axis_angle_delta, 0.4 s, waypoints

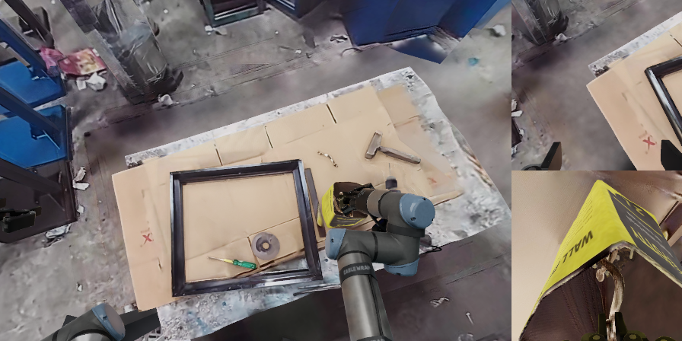R 648 -350 140, 27 34 -90, -78 62 0, 11. L 374 445 414, 46 0 -89, -1 -100 0, 87. Camera 352 -117 1098, 32 7 -95, 22 -98 0

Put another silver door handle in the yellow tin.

right position: -0.1 0.0 -0.3; rotation: -0.82 -0.14 -0.55 0.1; gripper: 0.0
